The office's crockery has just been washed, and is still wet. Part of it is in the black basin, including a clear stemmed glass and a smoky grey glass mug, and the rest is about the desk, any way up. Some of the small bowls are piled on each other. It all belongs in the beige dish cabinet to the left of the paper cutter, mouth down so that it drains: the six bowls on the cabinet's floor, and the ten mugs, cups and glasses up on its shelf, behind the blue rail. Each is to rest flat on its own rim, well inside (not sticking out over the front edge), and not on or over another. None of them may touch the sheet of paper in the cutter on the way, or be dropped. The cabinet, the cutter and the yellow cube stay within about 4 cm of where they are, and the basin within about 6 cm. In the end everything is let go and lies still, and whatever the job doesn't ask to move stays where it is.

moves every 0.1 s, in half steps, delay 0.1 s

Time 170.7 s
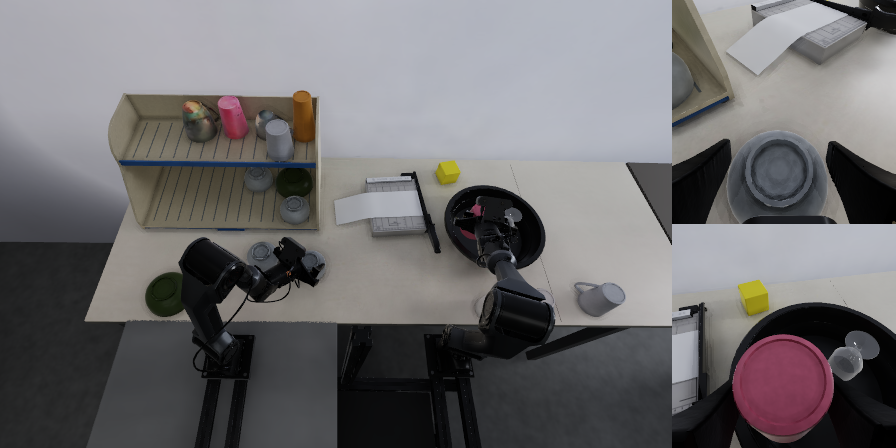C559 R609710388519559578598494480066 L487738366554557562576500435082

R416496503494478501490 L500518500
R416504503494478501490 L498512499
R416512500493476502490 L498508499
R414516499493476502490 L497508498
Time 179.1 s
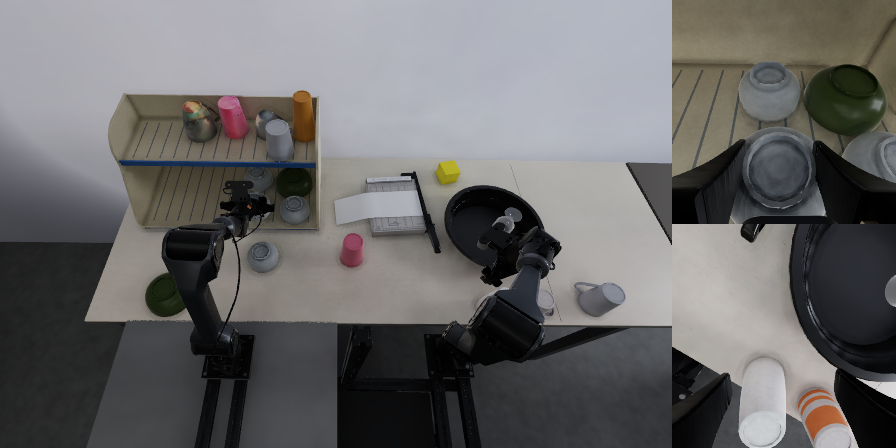C559 R617715346500599515578491562088 L438728415503558581600501496055

R576488461486496499500 L489504519
R576494461486496499500 L490504520503496500490
R576500461487494500500 L491504518
R576512461487494500500 L493504517
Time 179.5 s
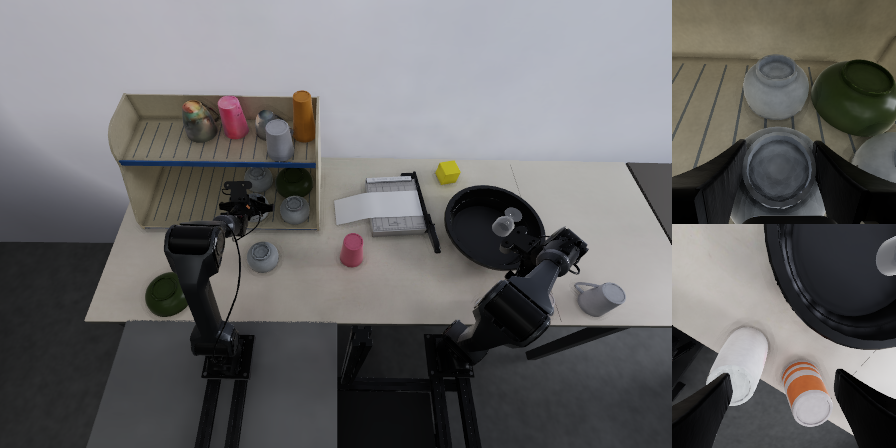C559 R630714341502600509577493563088 L437732417502559581600500497055

R576520461487494500500 L494504515504496498490
R547514473492496501500 L495498514
R542516477493496502500 L496496512
R541518478494498501500 L497498510
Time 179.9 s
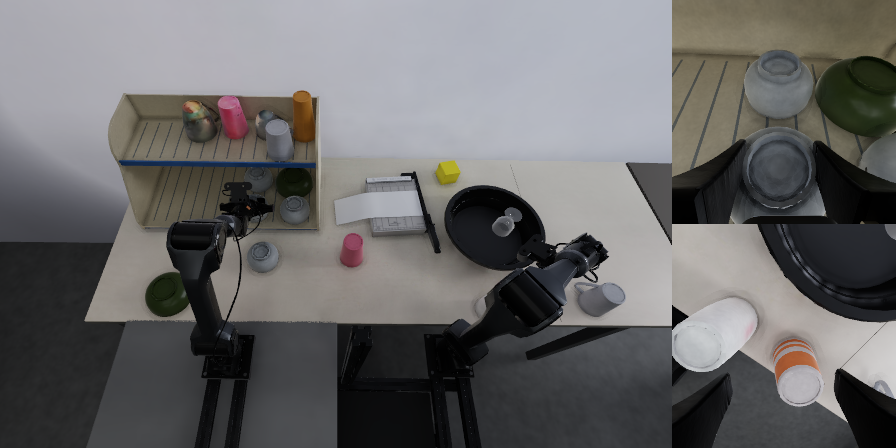C559 R640717336501600504576497565088 L436734418501559581600500498055

R544522480 L497498510
R531514485 L497498508
R527512487496496499500 L496500505
R524510488 L496500505
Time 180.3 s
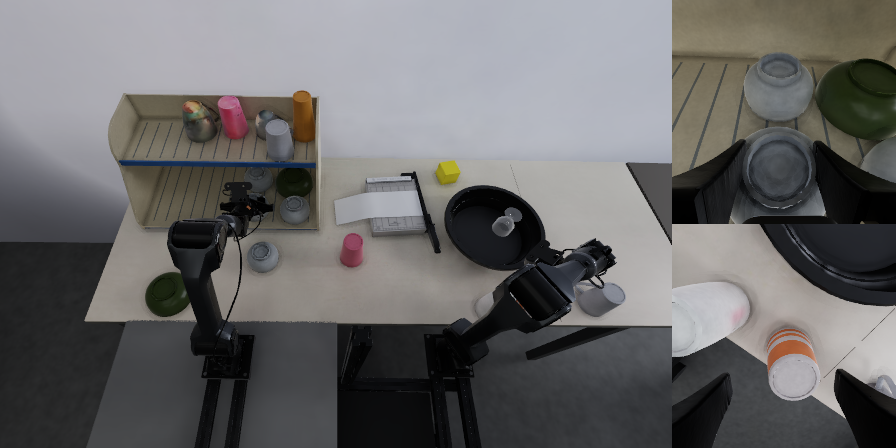C559 R646721333500600502576499565088 L436734419501558582600500498055

R522512487 L496502505
R520510487 L498502503
R517508490 L496502502
R517508490 L496504502
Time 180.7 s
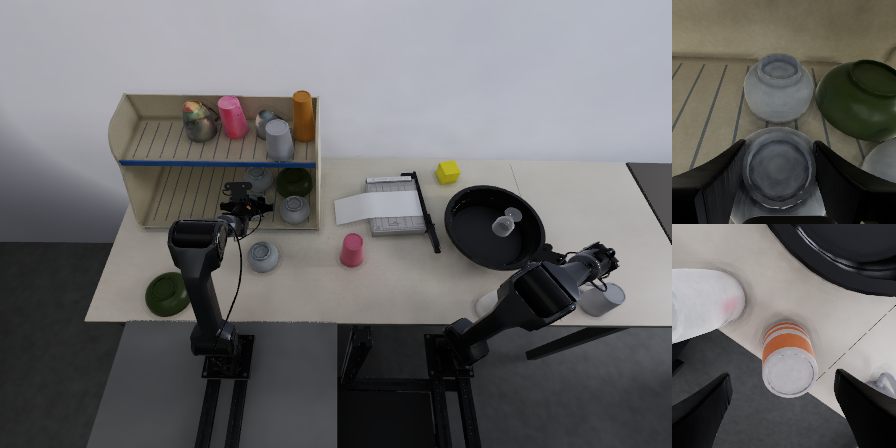C559 R648723332501600501575499566088 L436734419502557582600500498055

R517508490 L496504502
R517508490497498500500 L496504502
R512504494 L497504500
R506500495 L498504499
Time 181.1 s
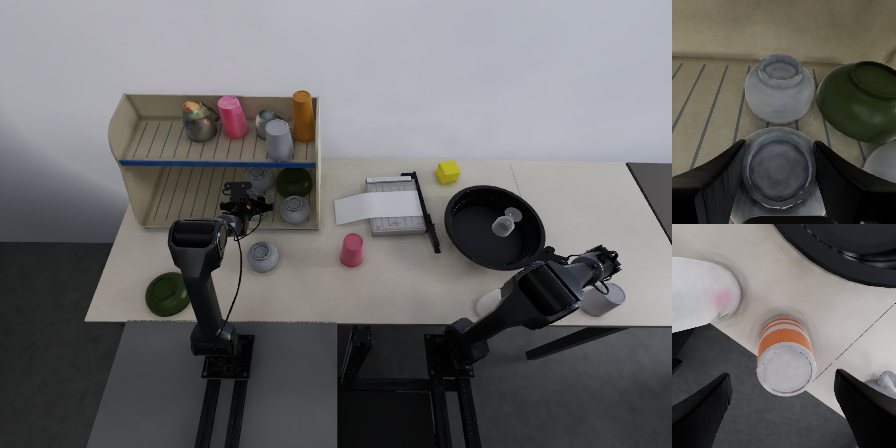C559 R651725331500600501575499566088 L436734419501557582600500499055

R504496495 L498504499
R504496495 L498504499
R504496495
R504496495
R501498496
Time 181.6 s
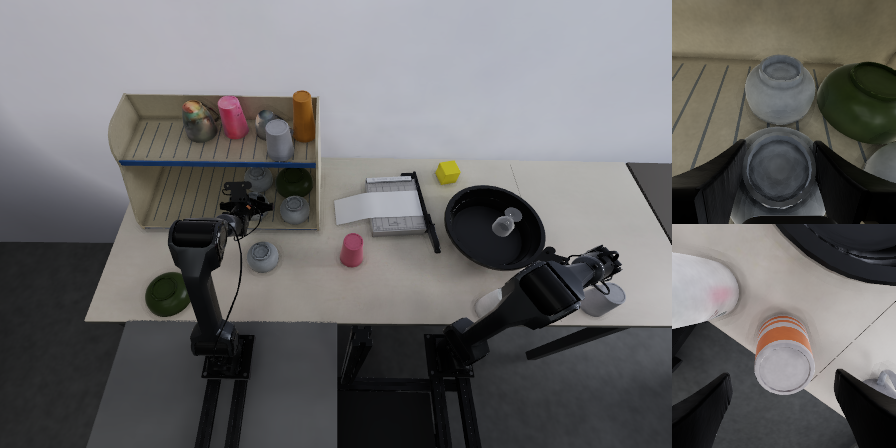C559 R651725331501600500575499566088 L435734419501557582600500499055

hold
hold
hold
R500518500 L500502497499500502519
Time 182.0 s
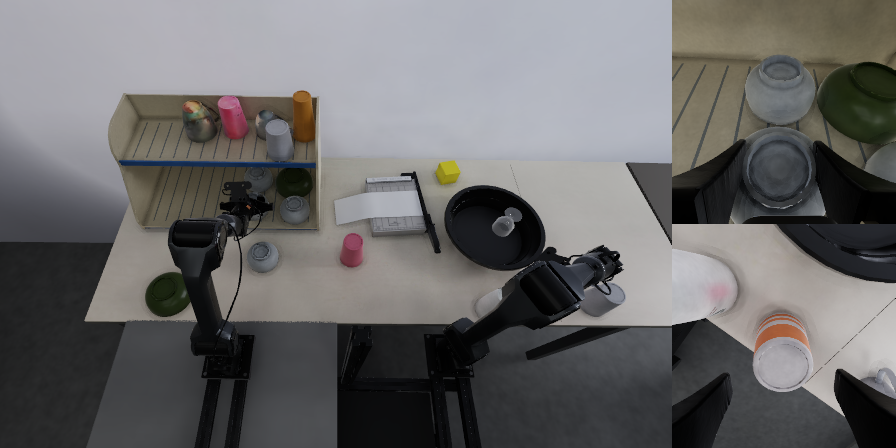C559 R652724331501600500575499566088 L435734419501557582600500499055

R501536498 L501502498499500502519
R501552498 L501502498499500502516
R501560498
R500556500 L506480495
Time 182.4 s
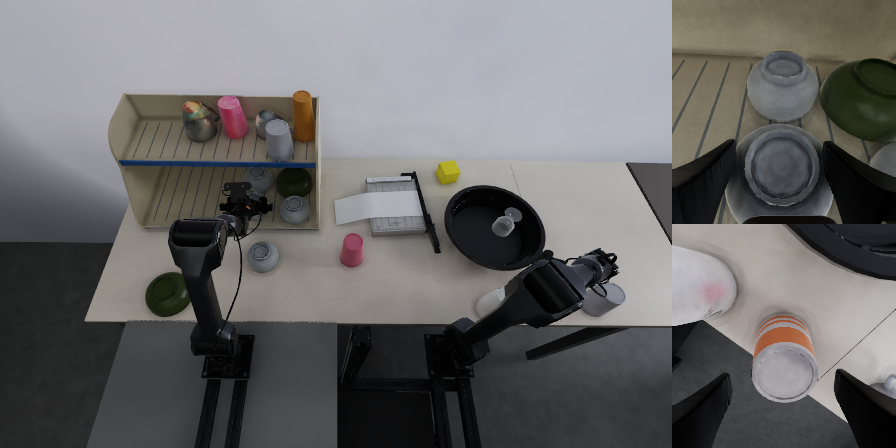C559 R652730330500600500575500566088 L435735419500558582600500500073

R500550500 L510464487503504500500
R499542502 L520456480503506500500
R497538500 L531454475504508498500
R497530500 L548460466506514499500
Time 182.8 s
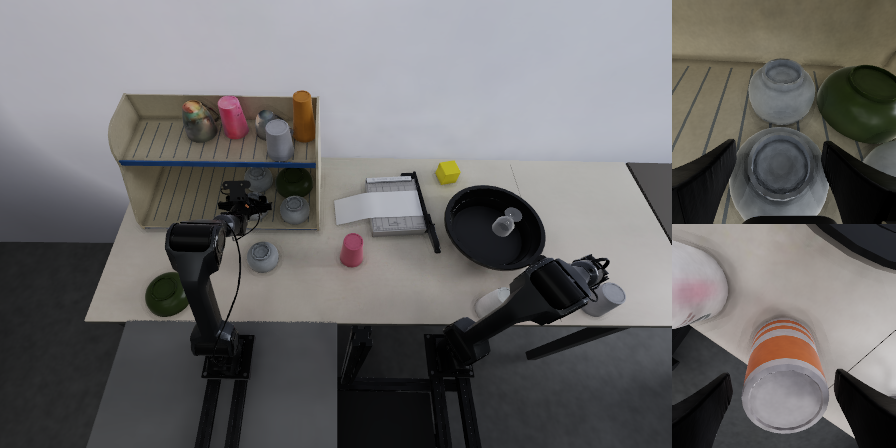C559 R652737330500600499575500567088 L435731418501557582600500499073

R497526500 L565464456506518499500
R497516500 L575468449507522500512
R496510499 L578468448510524500512
R496506499 L580470449511524498507
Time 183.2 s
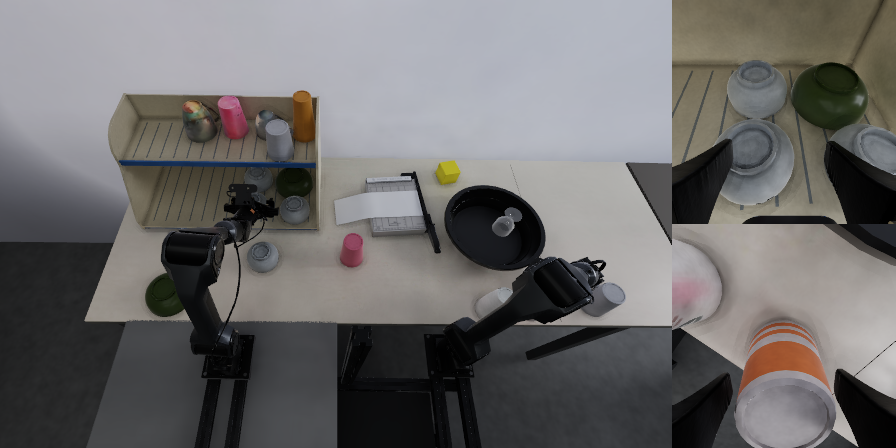C559 R653740330501600499575500567088 L444727411508556582600500491081

R496506499 L580474449512526497500
R496504499500502503460 L581478451511526496500
R496504499499502502460 L581482451511526496500
R494504501499500502460 L584486450511526496500
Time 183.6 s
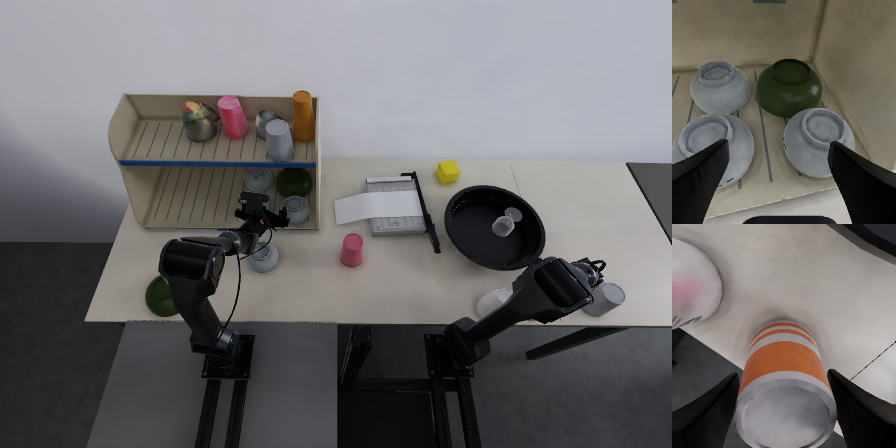C559 R653740330501600499575500567074 L454724404517553583598500479085

R496504499499500502460 L584488450511526496500
R494502501499500502460 L582488449512526494500
R494502501499500502460 L581486451512528494500
R496486499 L581486448512528494500
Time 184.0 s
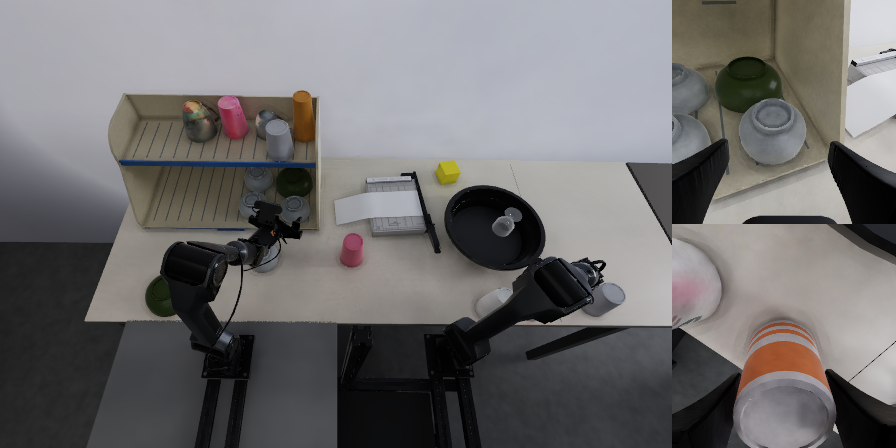C559 R653741330501600499575500567069 L468724395531550581594499465085

R498468499500500500490 L582486446512528494500
R500444500 L582490446509528494500
R500424500 L582492446509530494500
R506432505 L581492448509530494500
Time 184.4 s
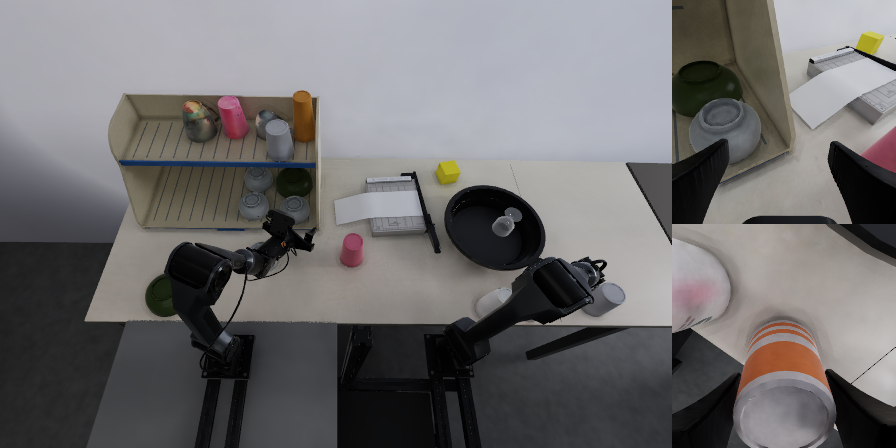C559 R651738330498600498574503567069 L481724387543546578588499452085

R511450506503500492490 L582494446509530494500
R511468506503502492490 L580498445509530494500
R509474504502502494490 L580500442509530494500
R511476506502500494490 L575500446508528496500
